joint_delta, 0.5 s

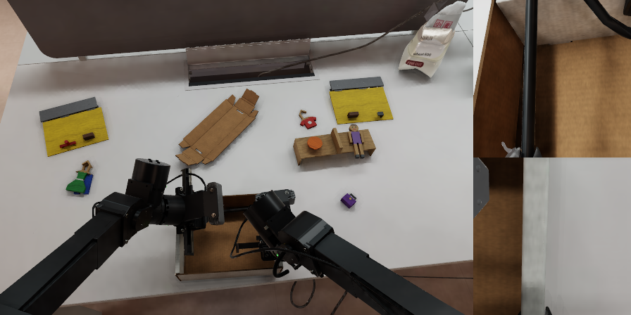R joints 36 110 79 -44 10 35, 349 -89 44, 29 0 -96, -1 -100 0, 8. L joints -18 119 82 -20 39 66, 421 32 65, 16 -75 -64, -97 1 -25, 6. Camera 155 7 756, 50 -3 -87, -8 -100 0

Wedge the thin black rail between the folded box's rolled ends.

R498501496491508505492 L496508523448436514494
